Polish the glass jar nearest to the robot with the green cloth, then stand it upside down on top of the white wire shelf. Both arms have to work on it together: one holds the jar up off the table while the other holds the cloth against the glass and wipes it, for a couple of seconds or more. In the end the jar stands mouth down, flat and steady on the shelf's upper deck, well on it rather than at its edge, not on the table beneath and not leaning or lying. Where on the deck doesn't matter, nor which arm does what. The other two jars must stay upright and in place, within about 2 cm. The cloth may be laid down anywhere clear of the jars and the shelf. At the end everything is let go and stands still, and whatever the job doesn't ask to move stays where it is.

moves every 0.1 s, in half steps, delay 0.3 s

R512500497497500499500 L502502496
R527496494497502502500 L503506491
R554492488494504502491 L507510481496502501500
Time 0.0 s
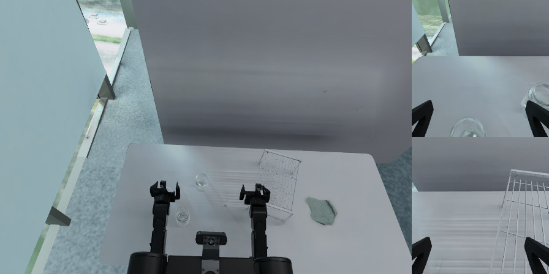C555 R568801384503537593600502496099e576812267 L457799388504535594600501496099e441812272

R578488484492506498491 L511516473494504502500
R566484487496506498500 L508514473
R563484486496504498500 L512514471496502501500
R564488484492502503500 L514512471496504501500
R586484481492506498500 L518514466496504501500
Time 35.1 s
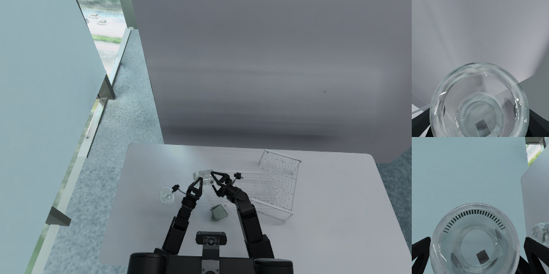C555 R513780386424501565501600499098e579809291 L501778385543462582507411455073e445813279

R489492505503500501461
R492494503503500501473
R494496502501498502473
R496496501501498502473
R498496501
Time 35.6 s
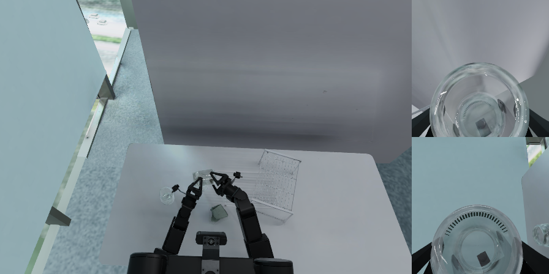C555 R512779387424501565501600500073e578809292 L500778385542461582507411455073e445813279

R498496501
R498496501
R498496501
R498496501
R497496499
R497496499
R497496499
L503500498502502499527
R500496500 L502500499502502499527
L503502501500500500523
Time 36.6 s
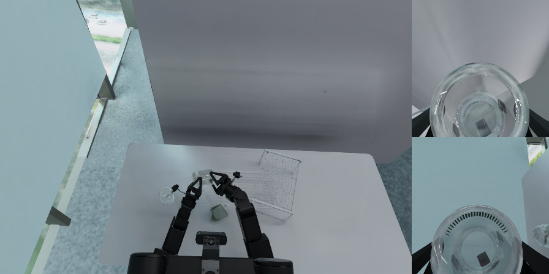C555 R512779387424501564501600500073e578809293 L500778385542461582507411455073e445813279

R504500499 L501502502497500499505
R506500498
R504500499
R504500499
R509500499 L493506490
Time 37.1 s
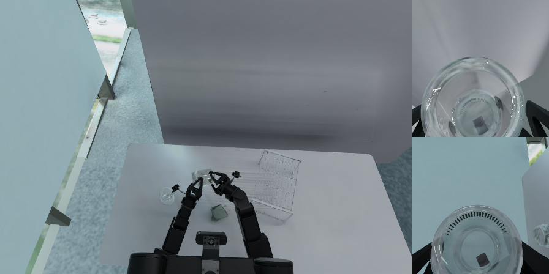C555 R511780388423501564501600500073e577809293 L501778385543461581507411454098e444813279

R516500499 L488510479
R527498501501500497490 L475522459
R542500505 L464534440
R539498508 L466532453498496504500
R546498508501502490490 L467524455
R556498508502500484490 L464518447
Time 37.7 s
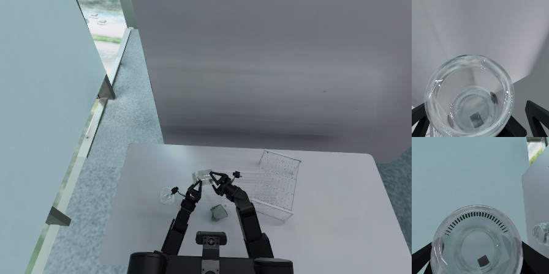C555 R514780388423502563501600499073e580808293 L499780378544460580505412453098e442812274

R577494514507504474490 L464526454
R580494516508504466490 L469524472495496503500
R575494512509502463490 L480502492
R575496512508502461490e571460515 L483496497
R572500510507502459490 L484500498
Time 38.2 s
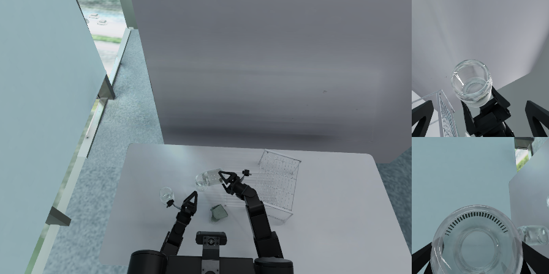C555 R527782390424514564518598500073e592804294 L494786368544461581506411454098e437811262

R569498509508500461490 L484502498
R572498510508500461490 L484502498
R575500512508502461490 L484502498
R573502511507502459490 L491500497
R573504511505502461490 L494500499
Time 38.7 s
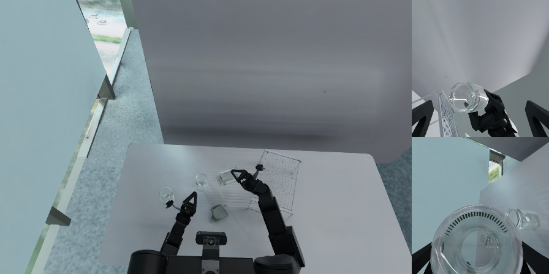C555 R546782392433535566549587504073e609793297 L494786368543461581506411454098e437811261

R574502513505502461490
R579504514504504459490
R579506514505504461490
R579506514505502461490e537456494
R581510513502504460490e533458495
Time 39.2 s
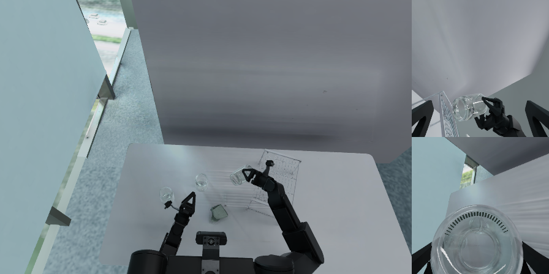C555 R562782394448552568576565508073e623781298 L492786368543461581506411454098e436810261

R580508516503506462490
R585504515505504461490
R587504514505504461490
R588514513503506462490
R587520514503506464490
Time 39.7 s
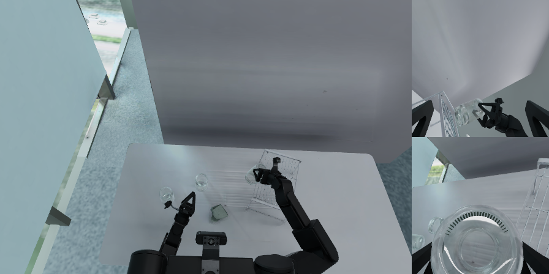C555 R578784397468563571593535511073e631770298 L492786368543461582506411454098e436810261

R559516509500504478490
R556524508500504483490
R560530510502504482490
R565532507500506483490
R560538503498506487490
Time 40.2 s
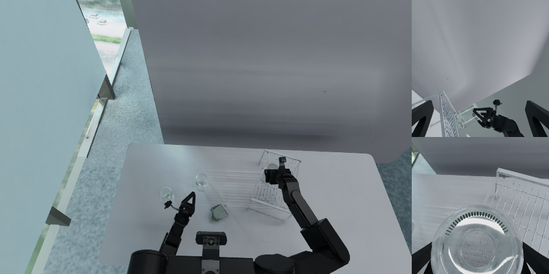C555 R593788399484566573599511511073e636763296 L492786368543461582506411454098e436810261

R547538498498506489490e501506487
R538538496497506492490e499510488
R529536497498504497490
R526526499499504496490
R522522497499504496490
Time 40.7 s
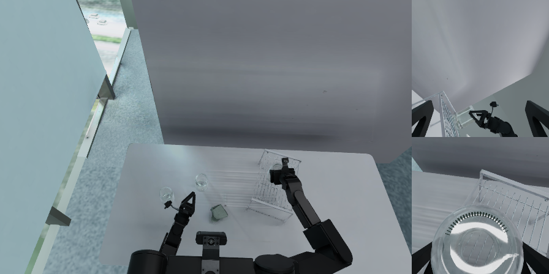C555 R601794401491566575599501511073e637761295 L492786368543461582506411454098e436810261

R516526494
R516530494
R514530496
R511528495
R507522496
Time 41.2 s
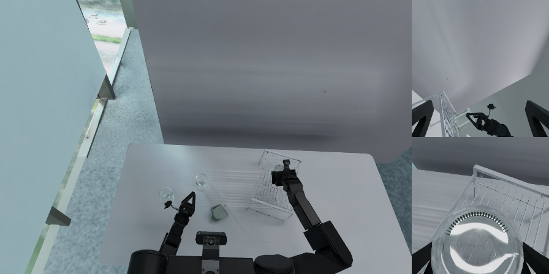C555 R604796401493565575599500510073e637762294 L492786368543461582506411454098e436810261

R505518497
R505514497
R507514496
R507514496
R505514497
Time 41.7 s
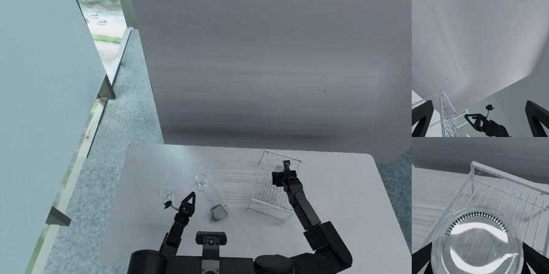C555 R605798401493566575600499510073e637763294 L492786368543461582506411454098e436810261

R505512497
R503508498
R502508496
R502508496
R502508496
R501508497
R502506499
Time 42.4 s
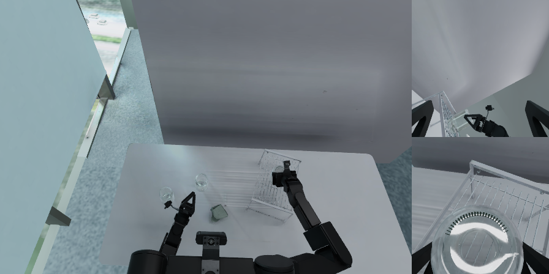C555 R605799401494565575600499509073e637763293 L492786368543461582506411454098e436810261

R502504499
R502504499
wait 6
R502502499499500498528
R502504499499500498528
R499500498498500501523
R491486504503498501505
R492482506
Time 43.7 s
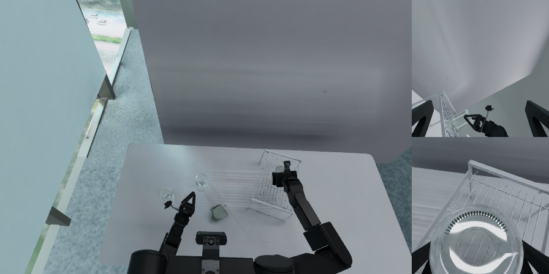C555 R606800401495566575600499509085e637763293 L492786368543461582506411454098e436810261

R494484506
R498490504
R499480498
R500468493
R500442478
R508420468
R514406464
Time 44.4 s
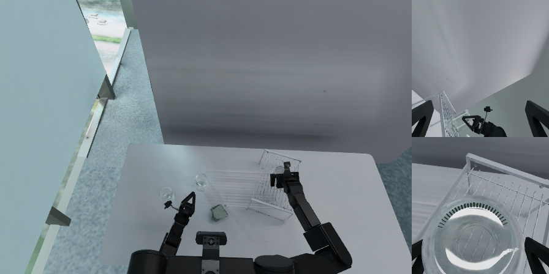C555 R605801400494567574600499509098e638762292 L492786368543461582506411454098e436810261

R508412461
R500438468
R502460477
R503486486
R505496489
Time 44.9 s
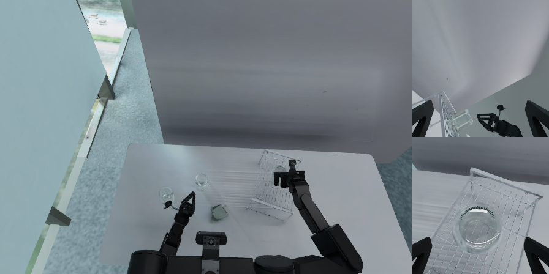C555 R606781393494566575600499509098e642755288 L492786368543461582506411454098e436810261

R507500493
R507500493
R508500494
R508500494
R507500496
hold
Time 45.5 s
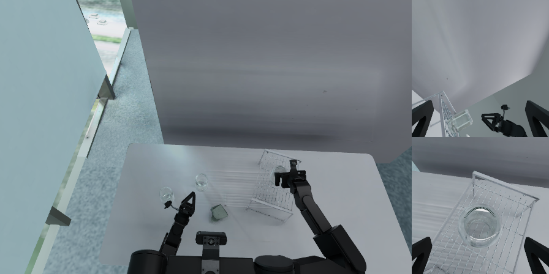C555 R606780392494566575600499509098e643753287 L492786368543461582506411454098e436810261

hold
hold
hold
hold
hold
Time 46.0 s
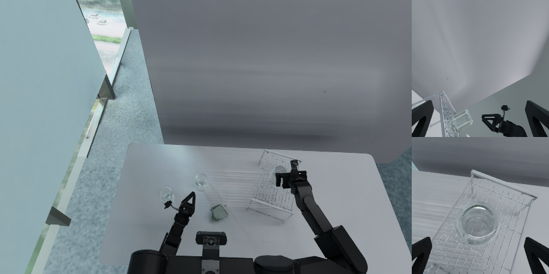C555 R606780391495566575600498509098e643752286 L492786368543461582506411454098e436810261

hold
hold
hold
hold
hold
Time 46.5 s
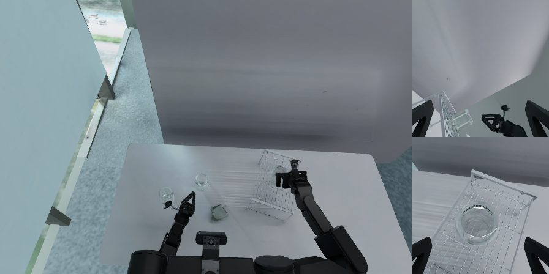C555 R607780391495566575600498509098e643752286 L492786368543461582506411454098e436810261

hold
hold
hold
hold
hold
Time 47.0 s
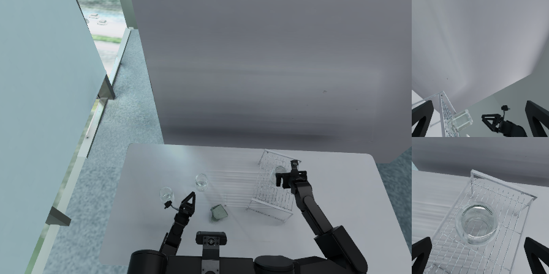C555 R607780391495566575600498509098e643752286 L492786368543461582506411454098e436810261

done
